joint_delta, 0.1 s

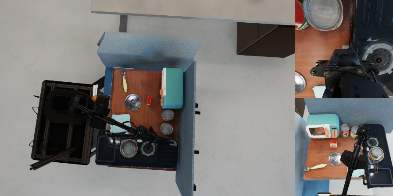R joints -17 39 -19 3 68 -21, 420 -117 44, 3 0 -100, 5 -100 0, 0. Camera 388 -19 1152, -1 10 -100, 99 11 0

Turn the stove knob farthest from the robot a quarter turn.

R498494474502544494500
